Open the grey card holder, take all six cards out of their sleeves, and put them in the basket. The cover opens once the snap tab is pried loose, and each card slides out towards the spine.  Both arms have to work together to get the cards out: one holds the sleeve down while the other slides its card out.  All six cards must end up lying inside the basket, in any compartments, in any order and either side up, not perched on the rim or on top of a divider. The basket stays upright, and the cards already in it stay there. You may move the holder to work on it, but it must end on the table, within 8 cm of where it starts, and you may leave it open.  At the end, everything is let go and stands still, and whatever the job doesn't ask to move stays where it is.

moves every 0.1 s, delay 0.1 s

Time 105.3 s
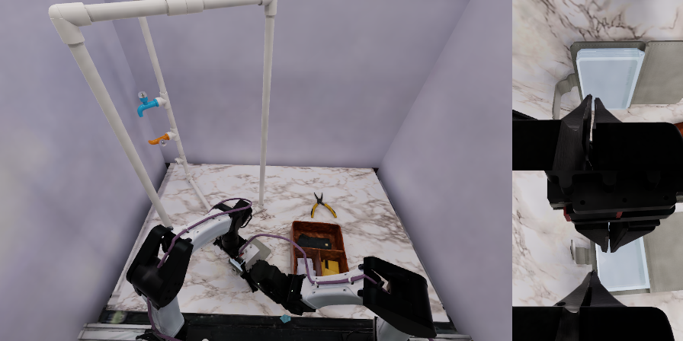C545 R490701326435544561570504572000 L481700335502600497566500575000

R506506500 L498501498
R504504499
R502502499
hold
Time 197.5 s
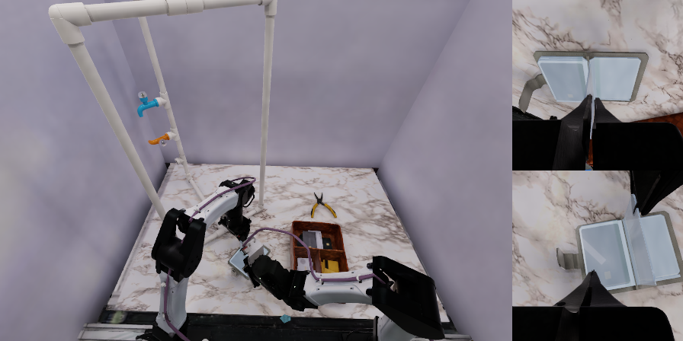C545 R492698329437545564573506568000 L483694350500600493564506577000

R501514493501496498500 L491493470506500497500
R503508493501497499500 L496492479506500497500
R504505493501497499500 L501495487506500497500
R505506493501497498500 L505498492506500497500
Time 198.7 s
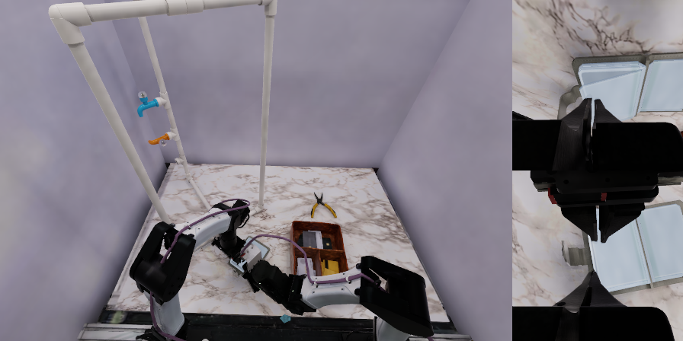C545 R491703327435546561570504571000 L479702335501600494565504576000

R501499501 L503493498504499498500
R502499501 L503490499503499498500
R501499501 L503487500503499498500
R501499501 L504486502504499498500
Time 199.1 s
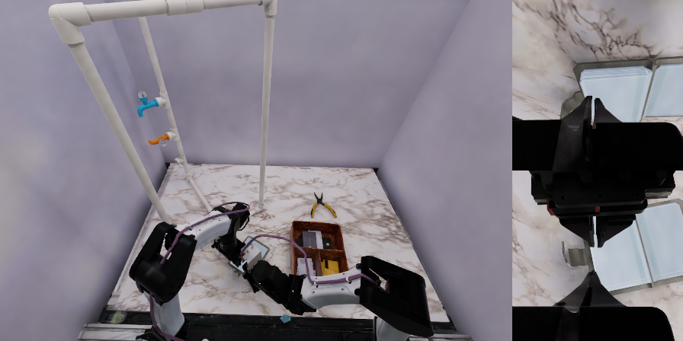C545 R491703327435546561570504571000 L479704334501600494565504576000

R501498501 L504486502504499498500
R500498501 L503486502504499499500
R500497501 L503487501503499499500
R499497501 L501492501
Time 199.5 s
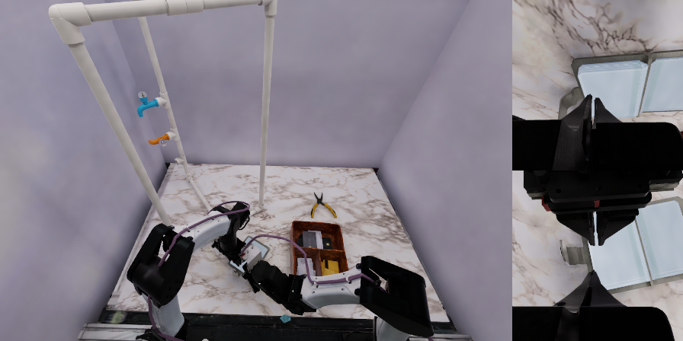C545 R492703327436546561570504571000 L480702334503600497565501576000

R499497501 L500496499
hold
hold
hold
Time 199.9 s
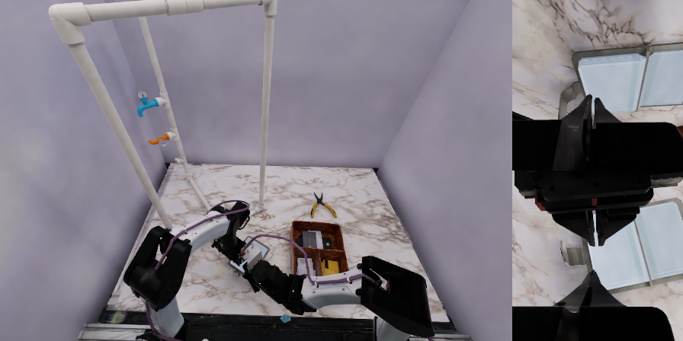C545 R492703327436546561570504571000 L480701334503600497564500577000

L501499502
L501499503
L501499504
L501500503
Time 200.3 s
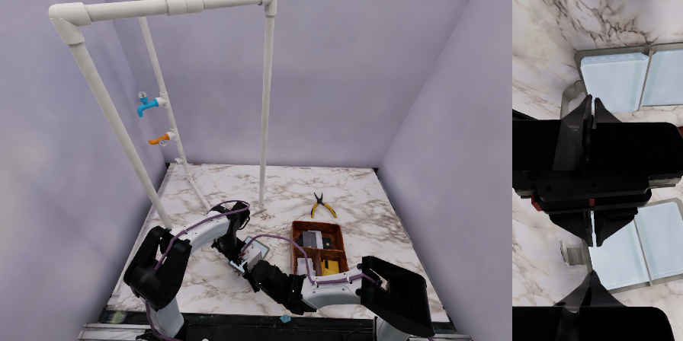C545 R492703327436546561570504571000 L480701334503600497564501577000

L500500502
hold
hold
L509496511500499500500
L518491521500497500500
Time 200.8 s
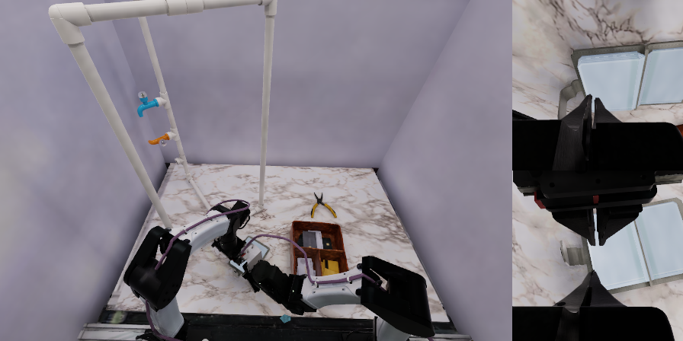C545 R492703327436546561570504571000 L480700334503600497564500577000

R499497494 L529491529500496500500
R498496488 L533496529499494501500
R498496488 L521502514497495502500
R497499488 L520506512496495502500
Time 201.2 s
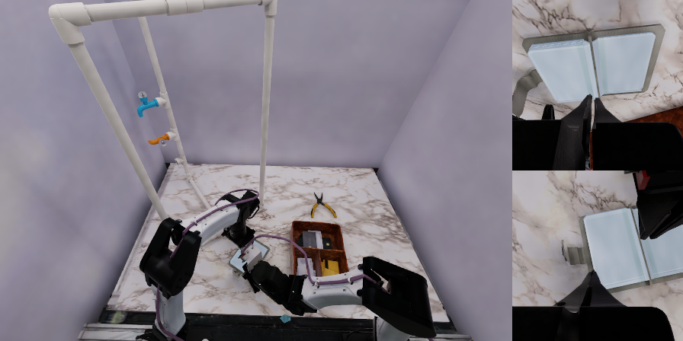C545 R491702326436546562570503571000 L490697344505600501562496578000

R498502491 L518506511496494502500
R499505494 L520506514497495502500
R499505494 L520508513498495501500
R500505495 L516509508497496502500
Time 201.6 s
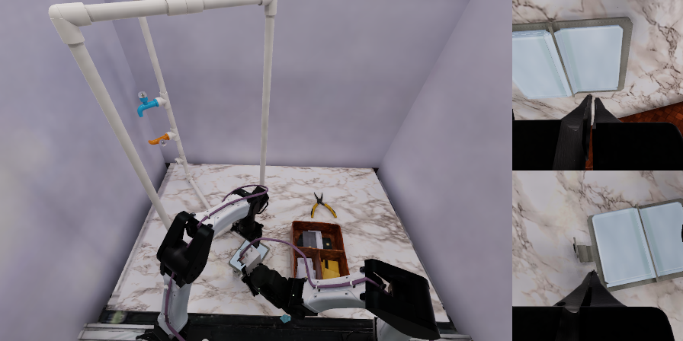C545 R491701324435545562570503571000 L497697349504600500559498580000

R500505496 L512509507497496502500
R500505497 L510508506498497502500
R500505496 L506508503498497501500
R500505496 L503508501498498501500
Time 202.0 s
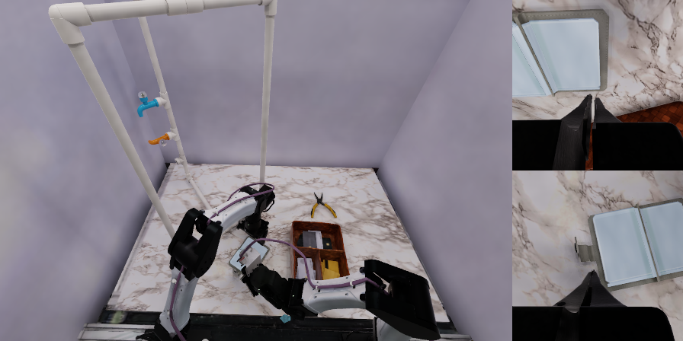C545 R491701324436545562570503571000 L502699352504600499557498582000

R500505497 L502510502
R500505498 L502512503
R501505499 L502513503
R501505499 L502513504
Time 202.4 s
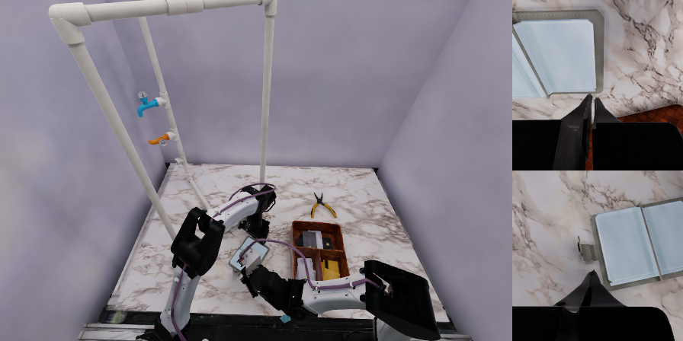C545 R490701323435545562570504571000 L503700353503600499557499582000

R501505499 L503510503
R501504500 L503507504
R501504500 L502505503
R501504500 L502504503
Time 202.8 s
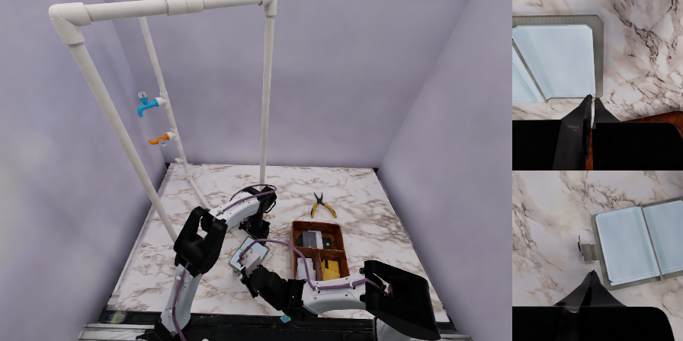C545 R490701323435545562571504571000 L503702353503600498557501582000

R501503500 L501505502
R501502500 L501505501
L501505502
L501504501
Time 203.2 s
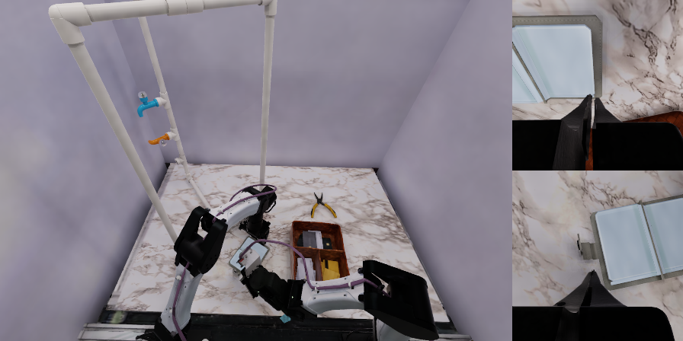C545 R490702323436546562571504571000 L503702353503600497557501582000

L501503501
hold
hold
hold
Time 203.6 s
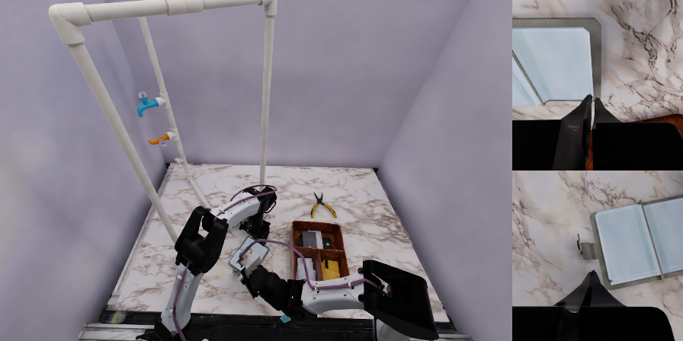C545 R490702323436546562571504571000 L503703353503600497556501583000

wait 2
R500502500 L499503499
R500504500 L499505499
R500506500 L498508500
R500508500 L498511499
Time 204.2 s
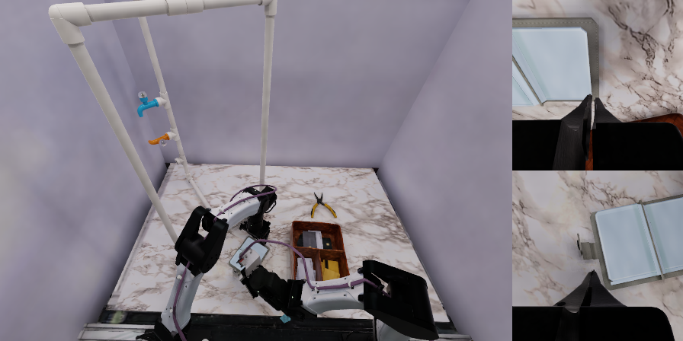C545 R490702323436546562571504571000 L503703354503600498556500583000

R499508500 L497513499
R498506501 L496514497
R498505501 L495512496
R498504501 L495510495
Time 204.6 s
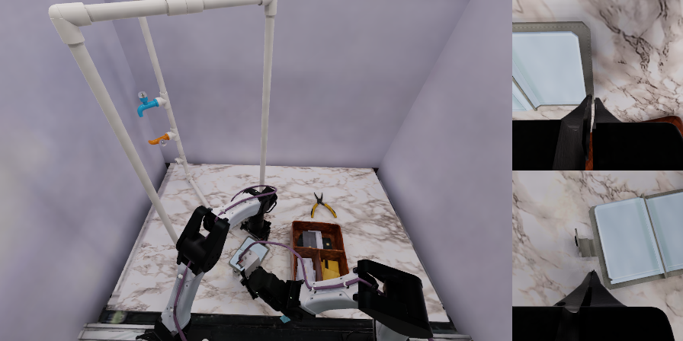C545 R491705323437547561571503571000 L504705355504600499556499583000

R498503500 L495508495
L495507495
L495507494497500502500
L494507494497500502500
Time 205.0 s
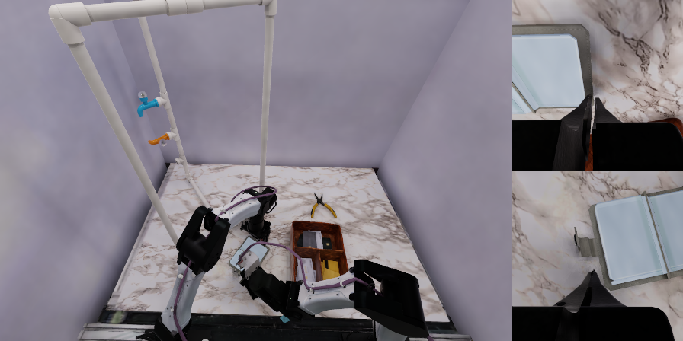C545 R490706323437547561571503571000 L504705355504600499556498583000

L495506494
L496504496
L498501498
hold
